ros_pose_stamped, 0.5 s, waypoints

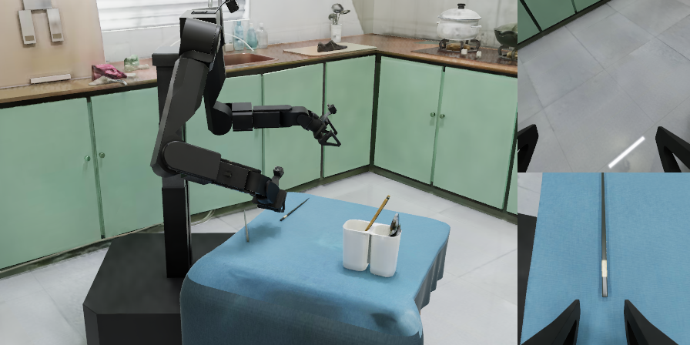R 355 -177 55, 36 60 -71, 85 -52 -1, 36. L 604 268 160, 82 9 -56, 0 -99 -15, 99. Base. Camera 262 -2027 856, 2 94 -34, 100 -2 0
right_pose: {position: {x: 0.3549, y: -0.1774, z: 0.0553}, orientation: {x: -0.808, y: -0.452, z: -0.329, w: 0.188}}
right_gripper: {position: 0.0356}
left_pose: {position: {x: 0.6040, y: 0.2680, z: 0.1597}, orientation: {x: -0.882, y: 0.033, z: -0.465, w: 0.068}}
left_gripper: {position: 0.0989}
base: {forward: 0.0000, left: 0.0000, turn_left: 0.000}

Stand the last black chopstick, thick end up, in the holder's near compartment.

right_pose: {position: {x: 0.3545, y: -0.1731, z: 0.0547}, orientation: {x: -0.808, y: -0.452, z: -0.329, w: 0.188}}
right_gripper: {position: 0.0376}
left_pose: {position: {x: 0.6039, y: 0.2678, z: 0.1589}, orientation: {x: -0.882, y: 0.033, z: -0.465, w: 0.068}}
base: {forward: 0.0000, left: 0.0000, turn_left: 0.001}
